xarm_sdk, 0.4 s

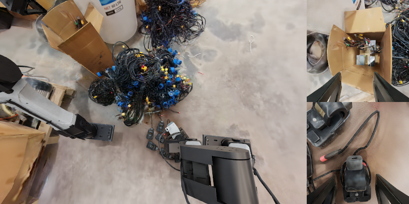R 22 -103 29, 25 21 -94, 67 -74 1, 58. L 435 473 466, 52 -10 -85, -61 -74 -29, 50. Camera 49 -2 738, 23 7 -97, 10 -99 -4
right.set_servo_cartesian([22.2, -103.0, 28.6, 179.2, -19.4, 42.7])
right.set_gripper_position(503)
left.set_servo_cartesian([435.0, 472.5, 465.7, -161.1, -26.5, -48.4])
left.set_gripper_position(432)

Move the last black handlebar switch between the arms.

right.set_servo_cartesian([20.8, -102.1, 77.9, 179.4, -16.2, 42.8])
right.set_gripper_position(501)
left.set_servo_cartesian([435.1, 472.4, 465.4, -161.2, -26.5, -48.3])
